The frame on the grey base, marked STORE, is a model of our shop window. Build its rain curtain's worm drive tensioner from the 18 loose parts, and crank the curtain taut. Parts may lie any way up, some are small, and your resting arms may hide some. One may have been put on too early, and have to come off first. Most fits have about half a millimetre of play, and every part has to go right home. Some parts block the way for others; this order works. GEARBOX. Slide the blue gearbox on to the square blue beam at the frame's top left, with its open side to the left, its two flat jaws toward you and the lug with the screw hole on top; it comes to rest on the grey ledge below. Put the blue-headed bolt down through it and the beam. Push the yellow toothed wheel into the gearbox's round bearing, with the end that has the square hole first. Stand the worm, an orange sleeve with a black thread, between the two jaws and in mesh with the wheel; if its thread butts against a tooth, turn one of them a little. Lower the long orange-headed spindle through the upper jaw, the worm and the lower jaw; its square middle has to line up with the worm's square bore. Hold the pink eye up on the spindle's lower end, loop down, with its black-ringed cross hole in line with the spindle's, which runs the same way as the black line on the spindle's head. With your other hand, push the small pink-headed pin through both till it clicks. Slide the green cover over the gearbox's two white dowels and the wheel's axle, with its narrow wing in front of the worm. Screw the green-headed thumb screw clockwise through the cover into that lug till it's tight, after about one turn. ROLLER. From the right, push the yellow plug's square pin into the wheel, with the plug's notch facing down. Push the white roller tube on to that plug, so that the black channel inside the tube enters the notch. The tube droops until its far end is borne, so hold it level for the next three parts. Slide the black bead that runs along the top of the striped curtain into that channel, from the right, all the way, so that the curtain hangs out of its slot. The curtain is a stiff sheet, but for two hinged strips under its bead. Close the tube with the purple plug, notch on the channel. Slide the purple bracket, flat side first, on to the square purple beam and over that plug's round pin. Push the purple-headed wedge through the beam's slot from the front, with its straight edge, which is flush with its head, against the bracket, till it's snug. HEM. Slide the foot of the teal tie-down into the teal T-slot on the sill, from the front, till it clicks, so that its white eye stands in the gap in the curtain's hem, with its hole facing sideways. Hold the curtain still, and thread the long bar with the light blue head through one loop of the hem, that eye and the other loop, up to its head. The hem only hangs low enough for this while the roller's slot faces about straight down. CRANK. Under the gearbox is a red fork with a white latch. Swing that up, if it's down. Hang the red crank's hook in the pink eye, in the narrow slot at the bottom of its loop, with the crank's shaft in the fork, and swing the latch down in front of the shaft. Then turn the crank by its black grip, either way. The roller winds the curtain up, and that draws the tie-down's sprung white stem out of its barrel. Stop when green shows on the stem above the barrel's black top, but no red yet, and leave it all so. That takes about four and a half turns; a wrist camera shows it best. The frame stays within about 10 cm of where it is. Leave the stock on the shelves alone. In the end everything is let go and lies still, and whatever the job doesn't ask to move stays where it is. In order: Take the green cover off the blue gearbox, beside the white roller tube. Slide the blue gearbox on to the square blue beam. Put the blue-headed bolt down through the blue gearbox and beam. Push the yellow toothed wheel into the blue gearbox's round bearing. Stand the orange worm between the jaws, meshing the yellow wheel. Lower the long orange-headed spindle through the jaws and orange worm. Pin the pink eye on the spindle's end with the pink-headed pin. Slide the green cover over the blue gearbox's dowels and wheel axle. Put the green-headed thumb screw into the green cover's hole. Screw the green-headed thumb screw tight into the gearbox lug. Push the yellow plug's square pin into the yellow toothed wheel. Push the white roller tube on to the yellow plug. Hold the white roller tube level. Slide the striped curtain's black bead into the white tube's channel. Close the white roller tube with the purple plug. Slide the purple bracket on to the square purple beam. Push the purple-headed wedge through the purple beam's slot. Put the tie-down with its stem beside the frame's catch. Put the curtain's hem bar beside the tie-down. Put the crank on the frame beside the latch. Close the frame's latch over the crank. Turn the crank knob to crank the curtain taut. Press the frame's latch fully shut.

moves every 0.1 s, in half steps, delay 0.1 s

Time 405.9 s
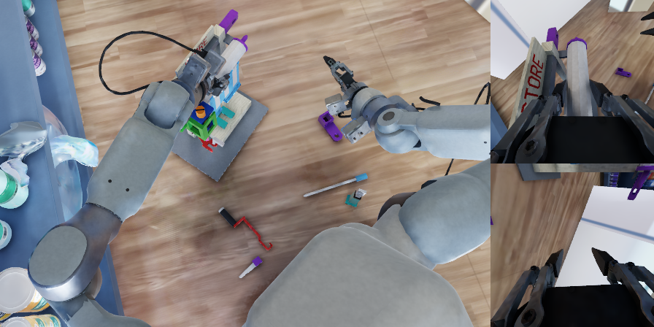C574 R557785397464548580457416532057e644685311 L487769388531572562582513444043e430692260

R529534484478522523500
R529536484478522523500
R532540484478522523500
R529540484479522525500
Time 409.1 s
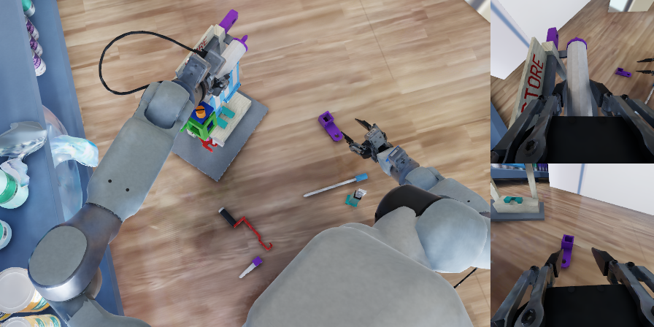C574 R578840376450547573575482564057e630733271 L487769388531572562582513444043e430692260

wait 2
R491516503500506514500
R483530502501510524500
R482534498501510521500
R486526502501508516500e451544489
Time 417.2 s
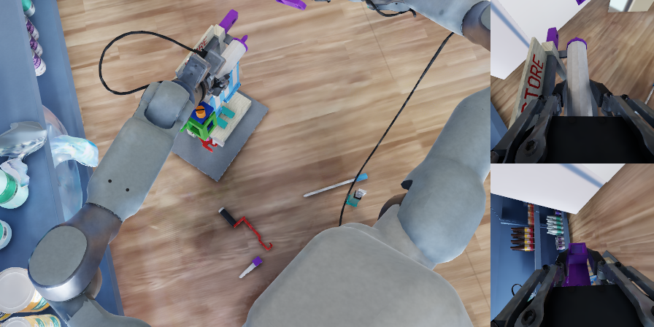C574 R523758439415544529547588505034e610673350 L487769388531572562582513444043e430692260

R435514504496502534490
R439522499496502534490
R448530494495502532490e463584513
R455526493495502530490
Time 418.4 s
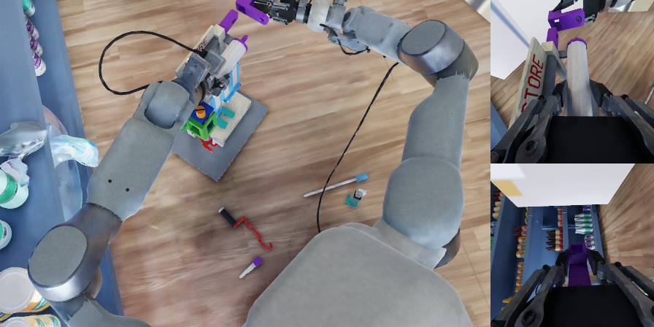C574 R500767435404505527505600500034e592699355 L487769388531572562582513444043e430692260

R491502503500502508490
R494500503501502507490
hold
hold
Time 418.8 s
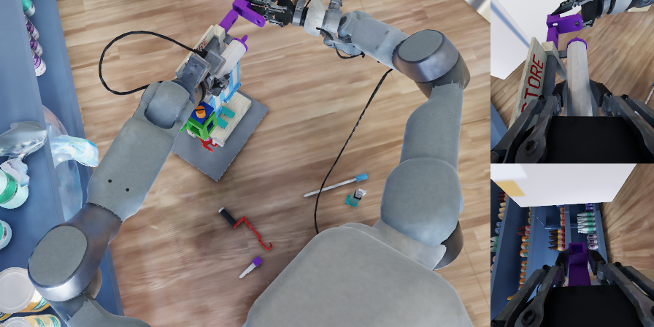C574 R499768435404501527501600499034e591704354 L487769388531572562582513444043e430692260

R501496504
R500496503
R500496503
hold
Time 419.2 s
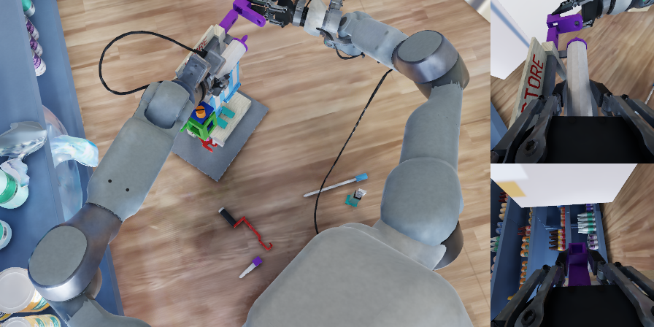C574 R499767435404500528500600500034e592704353 L487769388531572562582513444043e430692260

hold
R493500493499502499490
R488500487
R488496487
R492496491e520508489
R497498494e523512487
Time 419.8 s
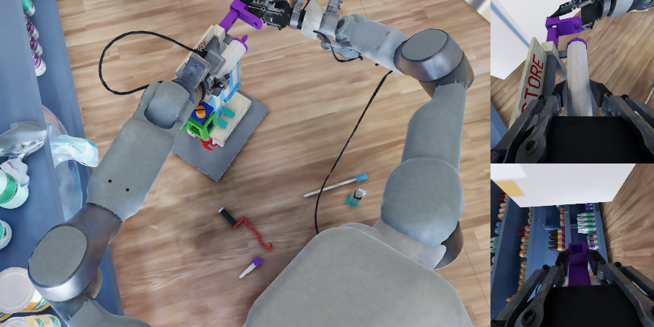C574 R497768433404502528502600500034e594703353 L487769388531572562582513444043e430692260

R499498496
R496500493
R495500491
R496502490e516508491
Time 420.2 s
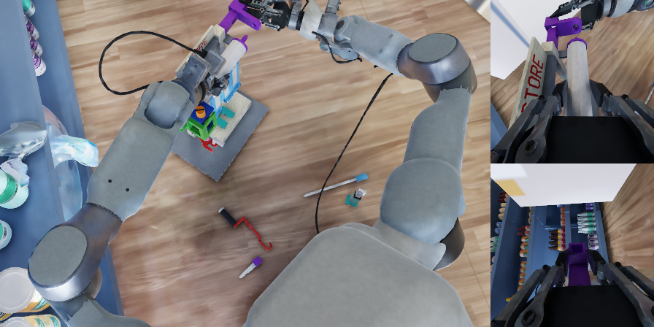C574 R496767433404501529501600500034e596705351 L487769388531572562582513444043e430692260

R495500491e517512489
R495498491
R493498490
R493500490
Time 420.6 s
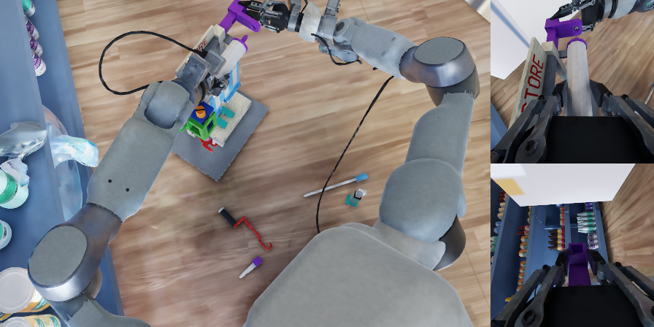C574 R496767431404501529501600499034e598706350 L487769388531572562582513444043e430692260

R496500496
hold
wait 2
R495498491
R489498486
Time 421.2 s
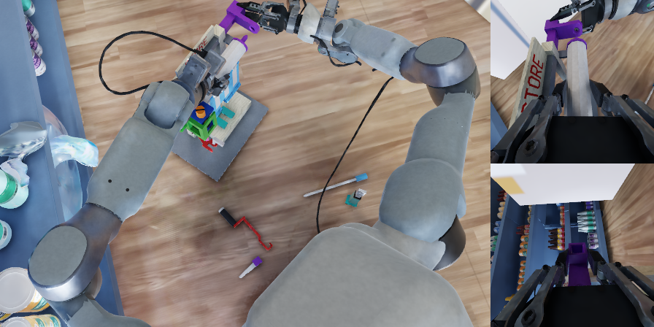C574 R495767430404501529501600500034e598706350 L487769388531572562582513444043e430692260

R486500483499500501490
R492500488
R492498488e514510489
R492498488e516510488
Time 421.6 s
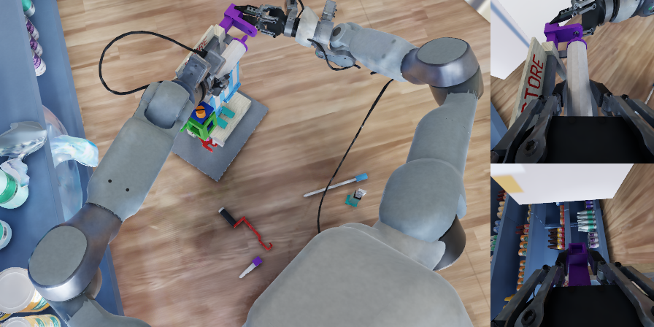C574 R493768428404501529501600499034e600705350 L487769388531572562582513444043e430692260

R491498487
R489498486
R493498490
R496498496
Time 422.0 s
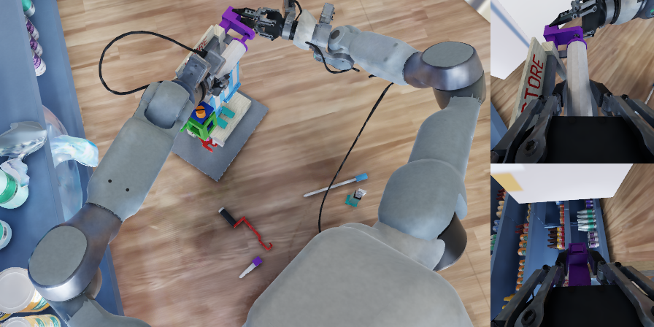C574 R492767426404501530501600499034e601706348 L487769388531572562582513444043e430692260

R496500496
R496500496
R496498496
R496498496
R497500497
R497500497
R497498497
R497500497
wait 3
R503498503
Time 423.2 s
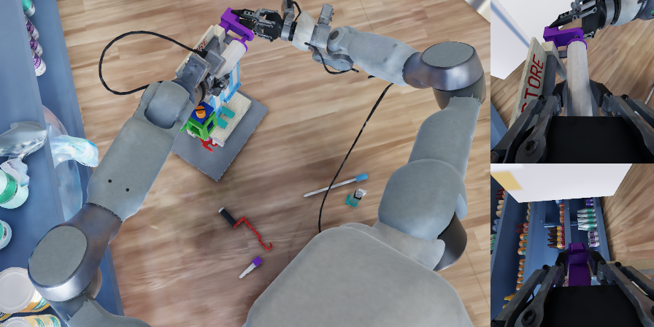C574 R491768425404501529500600499034e601706348 L487769388531572562582513444043e430692260

R504498504
R504500504
R497500497
R492500488
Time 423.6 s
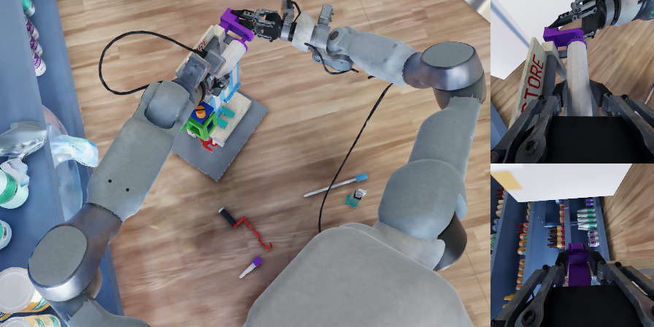C574 R491767425404501529501600499034e602706348 L487769388531572562582513444043e430692260

R486500483
R484500477
R481500474e512510489
R485500478e513512488
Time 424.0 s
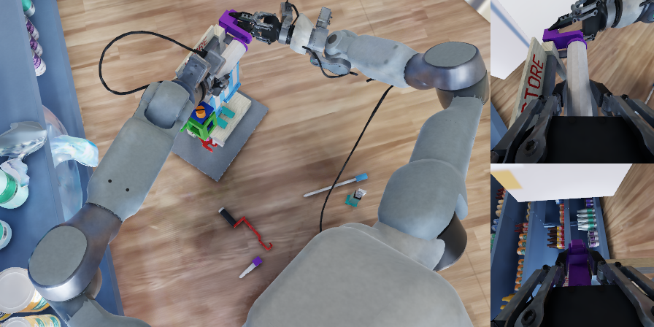C574 R489768422404501529501600499034e603706348 L487769388531572562582513444043e430692260

R491500487
R488500484
R491500487
R495500491
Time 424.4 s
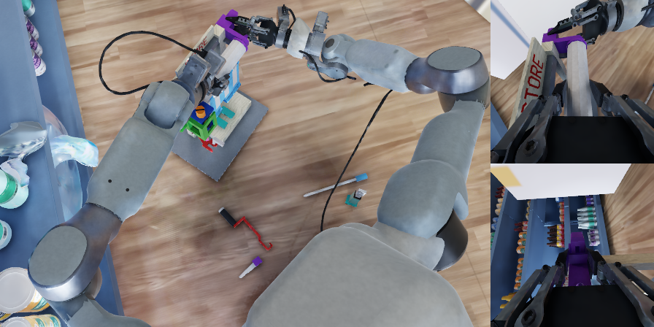C574 R488767420405501530501600499034e604707347 L487769388531572562582513444043e430692260

R495500491
R495500491
R495500491
R493500493
R493500493
R493500493
R495500491
R495500491
R493500493
R493500493
R493500493
R493500493
R496500496500500500514 L500500500500500500514
R499500499500500500512 L500500500500500500514
R499500499500500500510 L500500500500500500513
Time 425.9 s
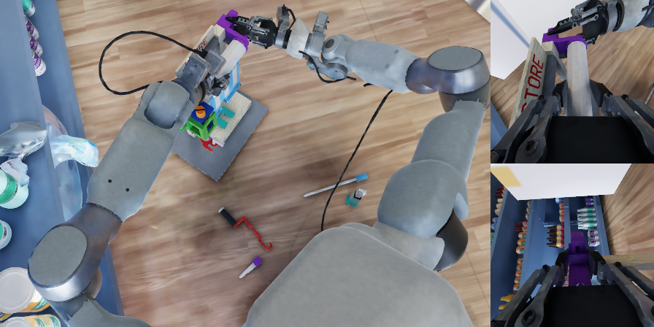C574 R487767419404501530500600499042e604707347 L487769388531572562582513444052e430692260

R505502506
R507504507
R508504506
R508504506
R508504506
R505504506
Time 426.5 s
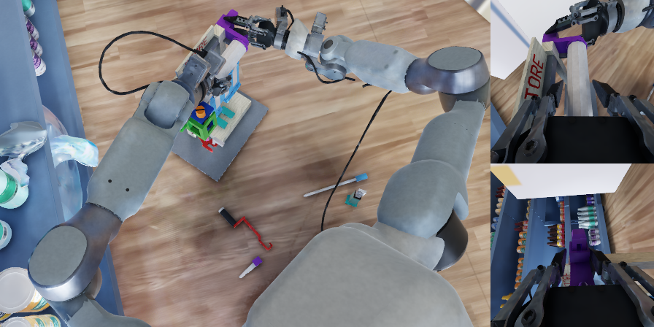C574 R487767419405501530500600499044e604707347 L487769388531572562582513444056e430692260

R504504504
hold
hold
hold
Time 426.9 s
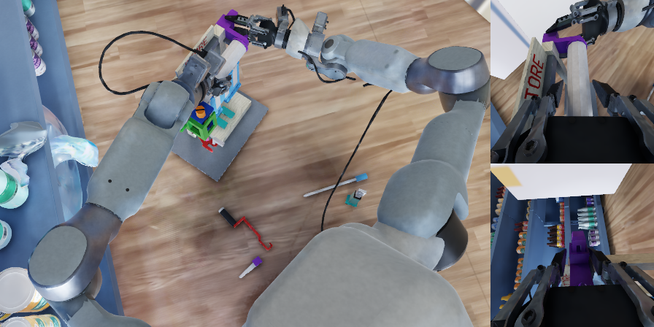C574 R488767420405501530501600499044e605707346 L487769388531572562582513444056e430692260

R516502493
R531500490
R526502489
R522500491
R520498489
